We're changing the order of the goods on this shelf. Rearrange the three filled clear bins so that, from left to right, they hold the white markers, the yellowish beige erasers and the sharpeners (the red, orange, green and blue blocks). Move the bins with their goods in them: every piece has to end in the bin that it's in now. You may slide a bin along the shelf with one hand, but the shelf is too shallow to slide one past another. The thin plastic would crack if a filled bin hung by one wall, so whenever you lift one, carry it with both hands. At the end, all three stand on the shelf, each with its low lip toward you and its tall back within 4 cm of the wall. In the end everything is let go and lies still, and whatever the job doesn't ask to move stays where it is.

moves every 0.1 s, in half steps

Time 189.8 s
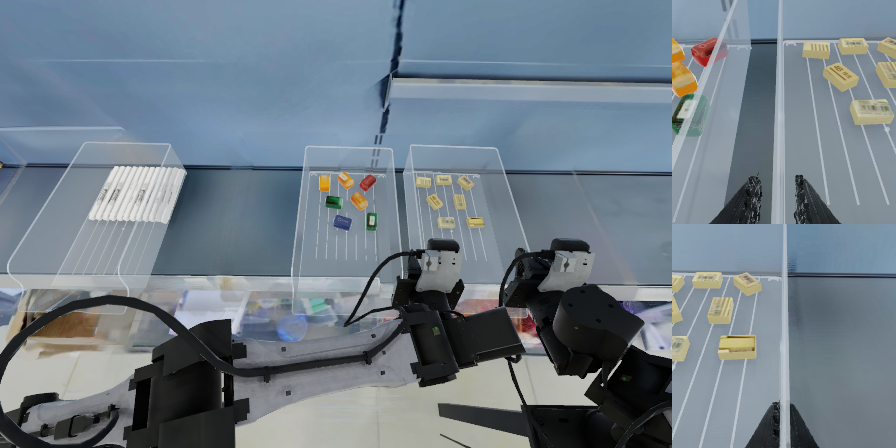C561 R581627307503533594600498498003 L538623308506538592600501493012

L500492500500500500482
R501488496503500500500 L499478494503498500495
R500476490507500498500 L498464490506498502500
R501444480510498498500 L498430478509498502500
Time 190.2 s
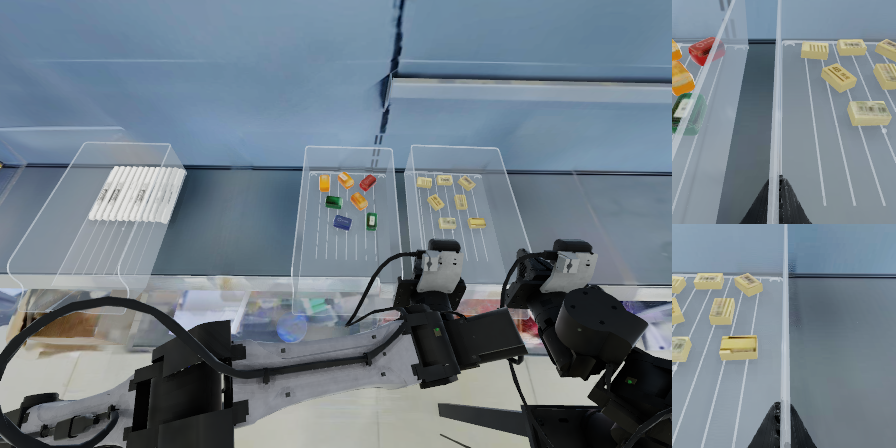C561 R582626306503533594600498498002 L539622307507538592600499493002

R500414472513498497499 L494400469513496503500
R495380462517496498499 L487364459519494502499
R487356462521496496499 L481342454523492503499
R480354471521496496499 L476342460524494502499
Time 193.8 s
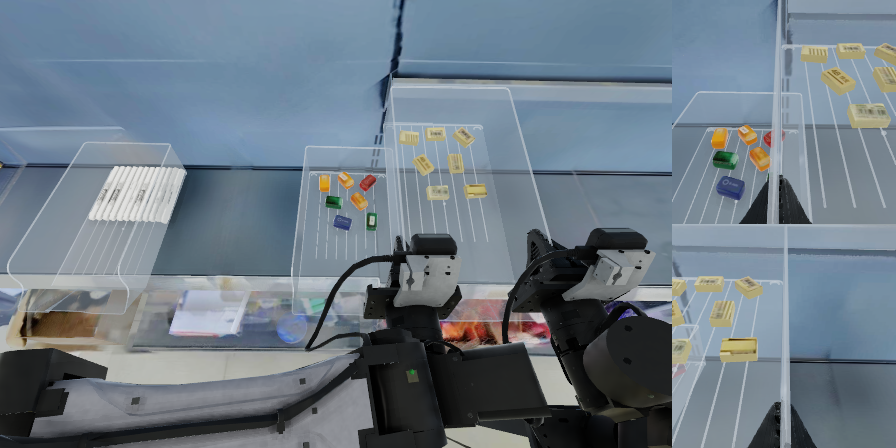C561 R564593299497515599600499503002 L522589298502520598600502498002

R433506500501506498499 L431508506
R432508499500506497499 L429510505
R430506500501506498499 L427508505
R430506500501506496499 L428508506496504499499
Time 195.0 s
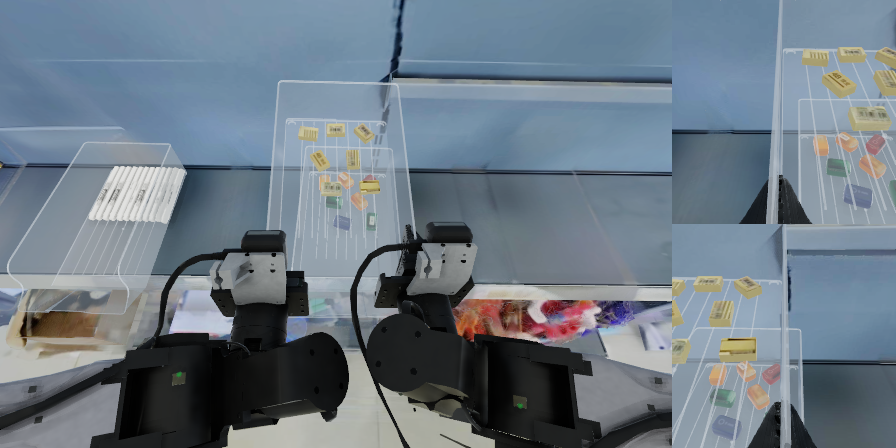C561 R521592300496515599600502504002 L479587298499518598600504500002

R438514501500508490499 L438522507492510494499
R440514501500508490499 L442522505493510492499
R439516502500510490499 L442522505492512494499
R439516502502510488499 L442524505491512492499
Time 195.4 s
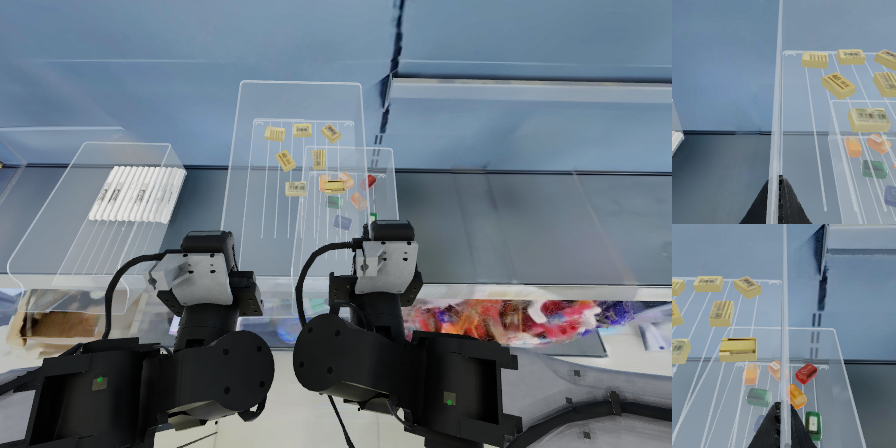C561 R507592301495516599600502504002 L465586298499517599600504501002

R442516502503510490499 L447524506491512492499
R442516502503510490499 L447524506492512494499
R442516502503510490499 L447524506492512491499
R443514503503510490499 L448524507492514491499
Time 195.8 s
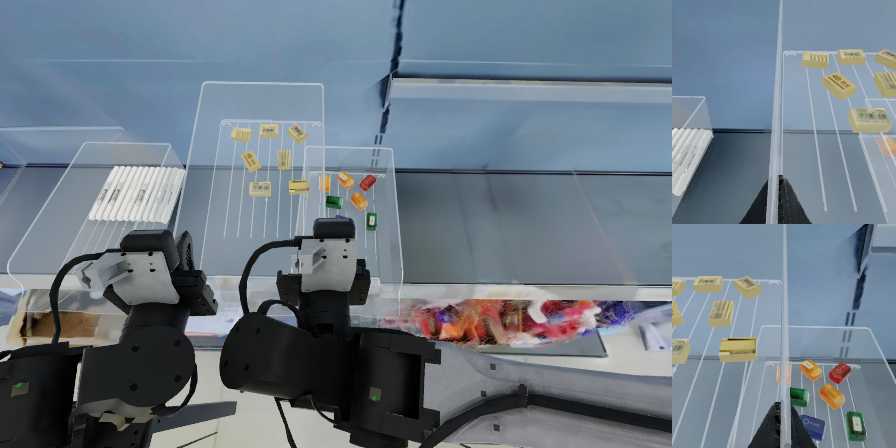C561 R493592301495517598600502505002 L450586298498518598600504501002

R443516503503510490499 L447522506493514492499
R442516502503512490499 L445522507493514492499
R445518502503512490499 L450524508493514492499
R445524502505512491499 L450528508492514494499
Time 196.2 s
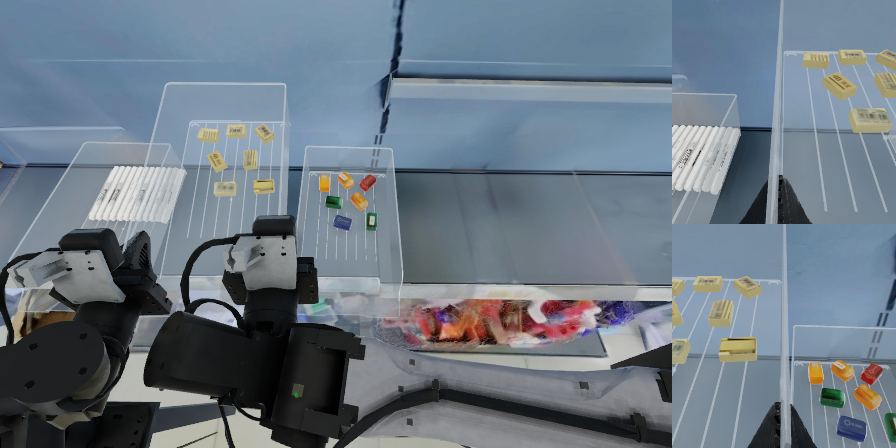C561 R479592301495518598600501505002 L436587298498518598600503502002

R445532502503510490499 L448532507494516495499
R468532502505510491499 L474532507494516495499
R482550503500512490499 L487550507489516494499
R493562505496512492499 L498562512486516492499
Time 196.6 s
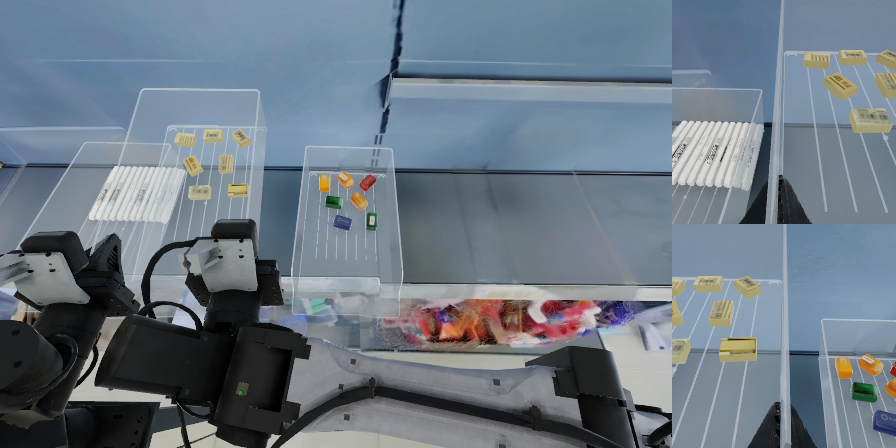C561 R468595301495519598600501505002 L426590298497520598600504502002

R499584514493512489499 L504584521482516491499
R508604522490512490499 L513604528479518494499
R517602527490512490499 L522602533480520489499
R525598530493512489499 L530598537484520487499
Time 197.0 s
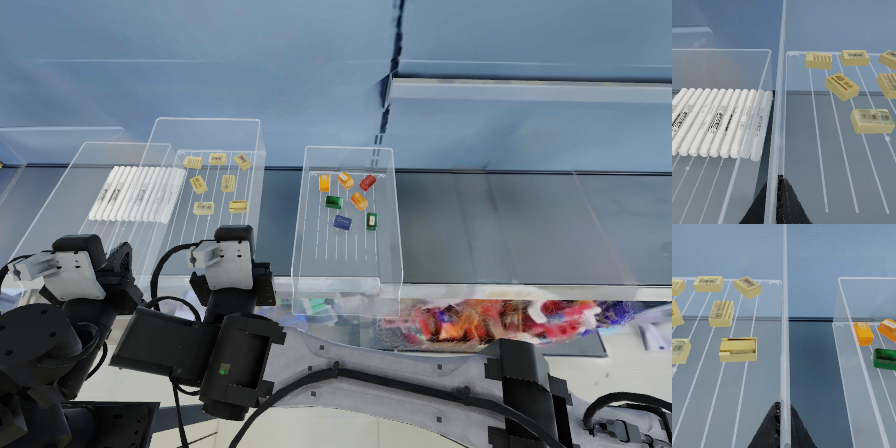C561 R465609304495529596600502505002 L422603302496529596600505503002

R526592531496512489499 L533594539487520487499
R528574525502512488499 L535576533491520485499
R526568521505512491499 L531566528494518488499
R525560517508512491499 L528556523498518490499
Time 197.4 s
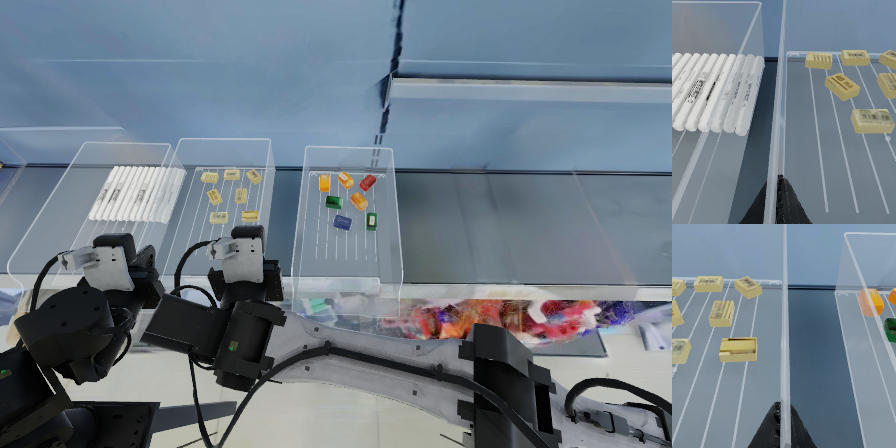C561 R466621308496535593600501504002 L423616306497536593600503502002

R524550514510512490499 L525548520500518490499
R523544513512512492499 L525536517502518491499
R522528508513512493499 L522522510503518493499
R520524501512510494499 L520518504502518494499
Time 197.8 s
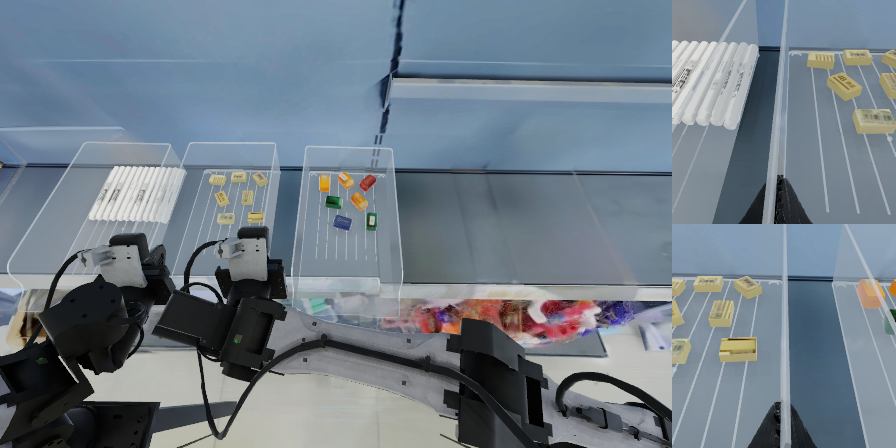C561 R467625310498535594600499502002 L424620309498536593600502501002

R518522499511508493499 L518516499499518494499
R518520499509508495499 L518514497499518494499
R518504497509508495516 L518500494498516493516
R519490495511508493516 L519486492498516493516
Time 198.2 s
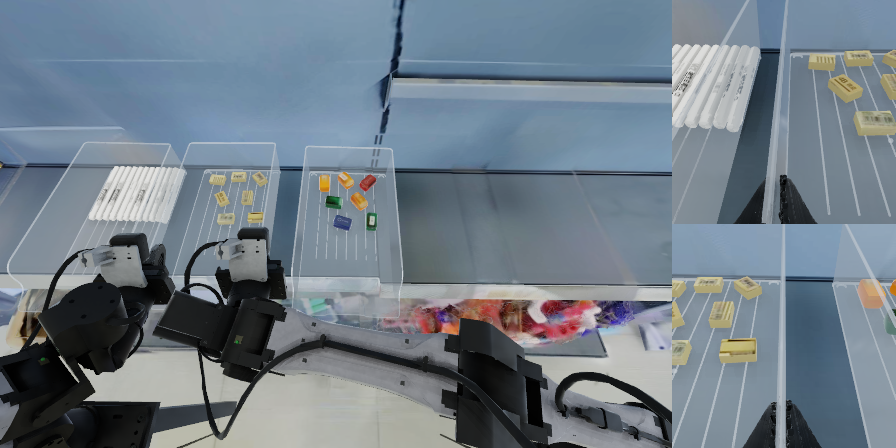C561 R467625310498534594600499503011 L423619309497535594600504502011

R519454492511506493512 L520452491498516490512
R519420489511506496500 L529432490493520489500
R518398491510506500500 L531436487489522491500
R516380493512508507500 L532464482481524495500
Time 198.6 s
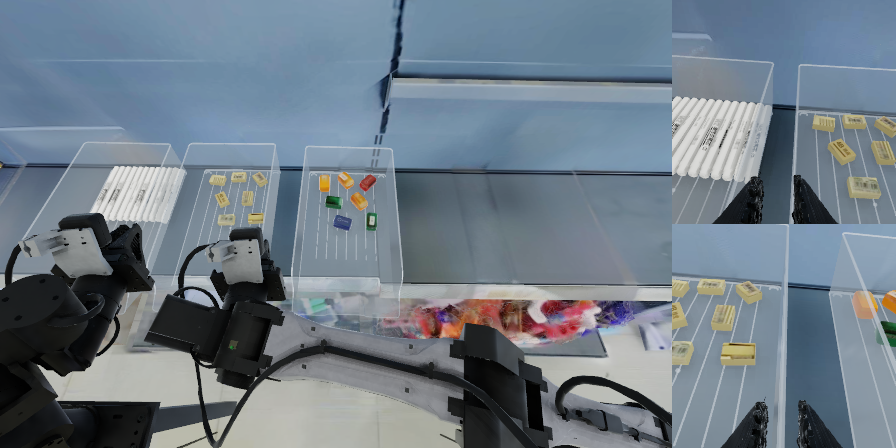C561 R466621308498534594600494504017 L421600309495526597600500506017

R534380489509508508540 L530494475472524500540
R555384486505510507540 L531496474470526499540
R571390482503510505525 L531488474472524493524
R575396481501510508505 L530480475476524488500
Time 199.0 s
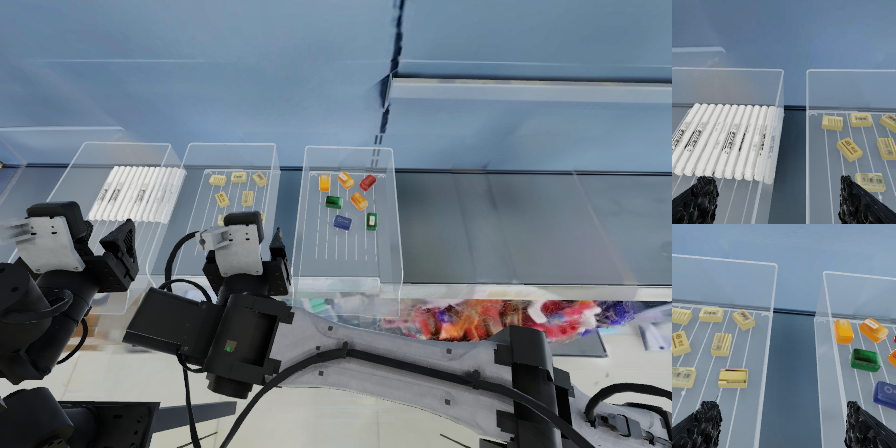C561 R471607306498534594600493505059 L419592306493532595600506505058

R565418483501510508500 L535494479477524487500
R554440484501510508500 L537506483478524485500
R539468490501508508500 L543522488480524484500
R531486494501508506500 L548526495484524482500
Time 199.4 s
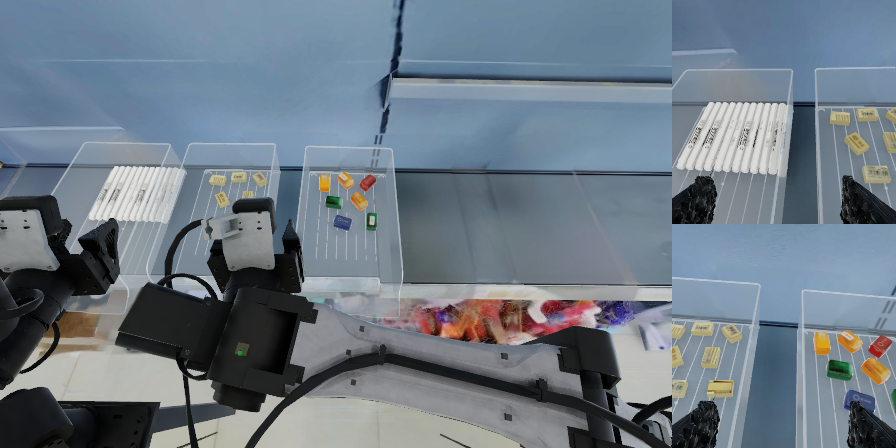C561 R475598304498535594600494504060 L417588304492535593599509505059

R524488496502508507500 L550526499486524479500
R521484496502508510500 L553522501489524478500
R518482497503508513500 L554520503490524477500
R518482497503508513500 L554518503492524475500
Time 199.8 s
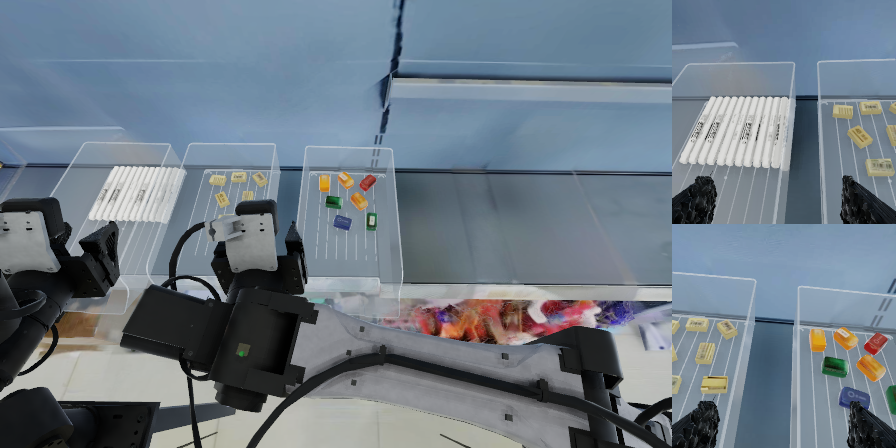C561 R477600304499535594600492504060 L417589303492537592599510505059

R515482497504508511500 L554514503492524475500
R513482497502506510500 L550512502494522479500
R508486499502504507500 L544510502495522483500
R506490502503504503500 L539508503496520486500
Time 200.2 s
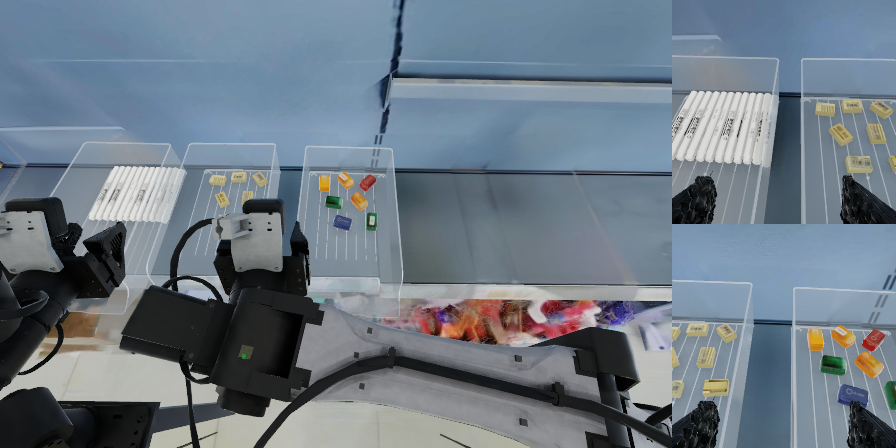C561 R478597303500535594600497501060 L420590303498539592600503501059

R503494503 L533508501496516492500
L524508499497512495500
L516508500497508497500
R496500502 L510506498498506499500
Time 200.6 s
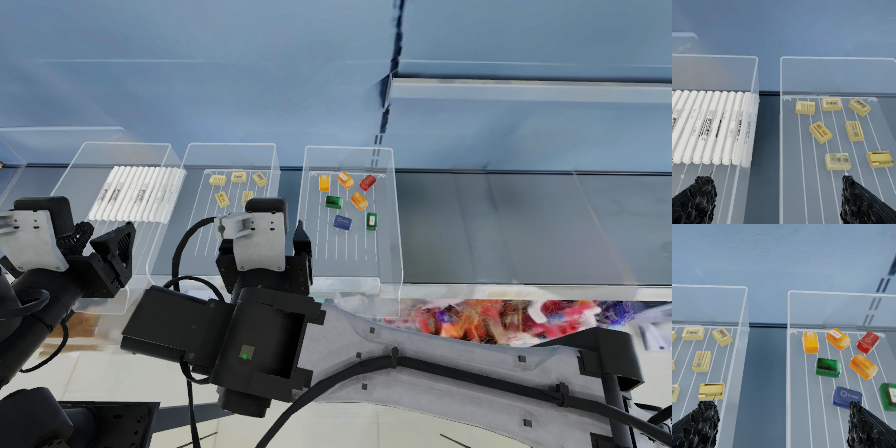C561 R479596304501534594600497500060 L423590304504540592600499496059

R495502503 L504506498
R496506502 L501506498
R496508502 L498506499
R496512502 L496506499
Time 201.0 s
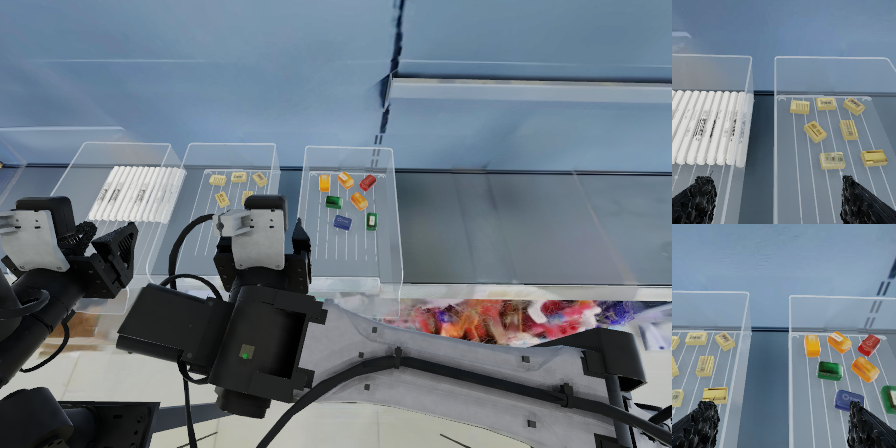C561 R478595304501534594600498500060 L424590303506540592600498495059

R497512500 L496506499
R497512500 L498502499
R497514500 L497500500
R497514500
R499514502
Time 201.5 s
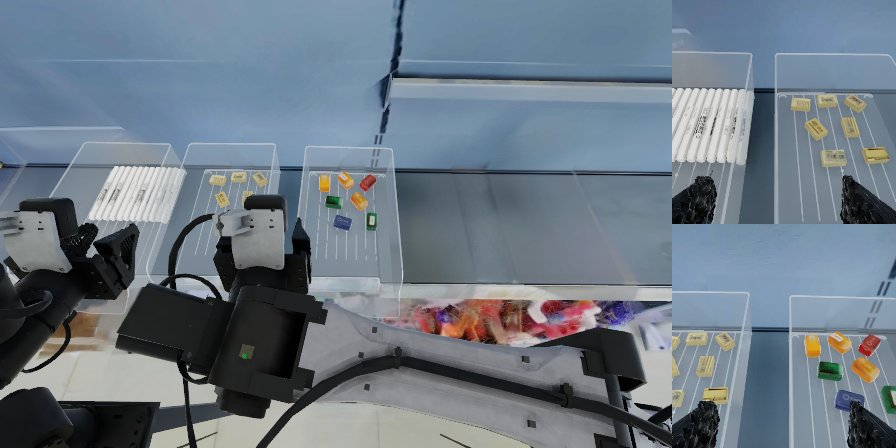C561 R478595304501534594600498500060 L424591303505540591600499495059

R497512500
R499510502
R500508500
hold
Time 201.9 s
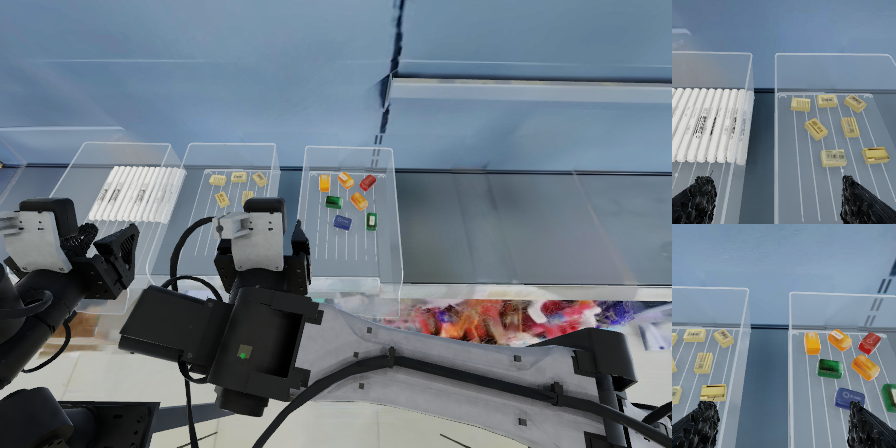C561 R478597304501534594600497500060 L424591303505540591600499495059

hold
hold
hold
hold
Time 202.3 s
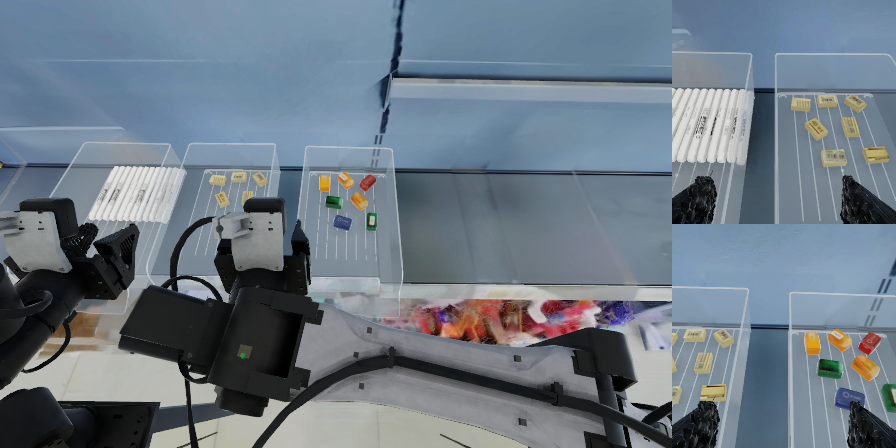C561 R478597304501534594600497500060 L424591303505540591600499495059

hold
hold
hold
hold
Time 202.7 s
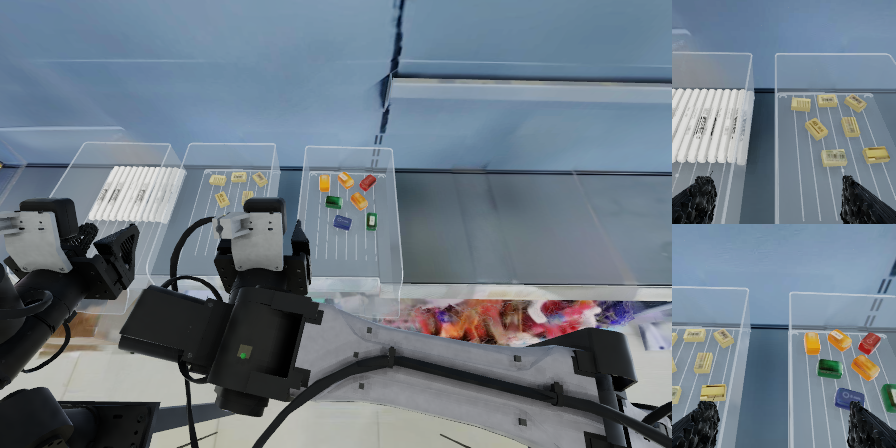C561 R478597304501534594600497500060 L424591303505540591600499494059

hold
hold
hold
hold
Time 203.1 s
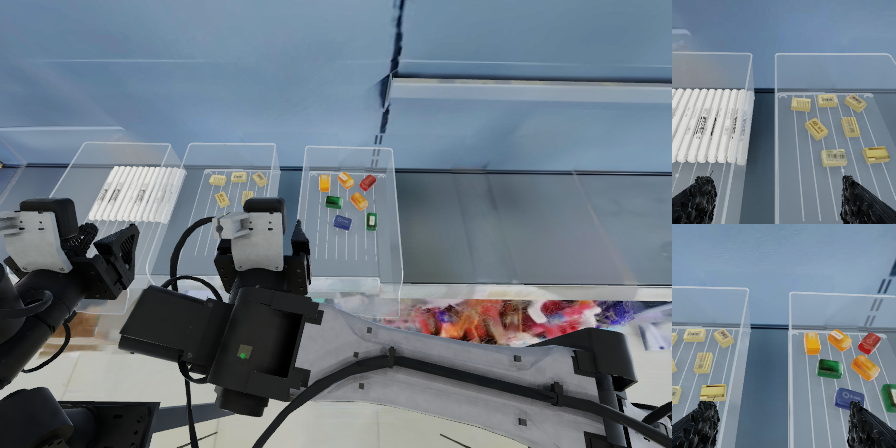C561 R478597304501534594600497500060 L424591303505540591600499494059

done
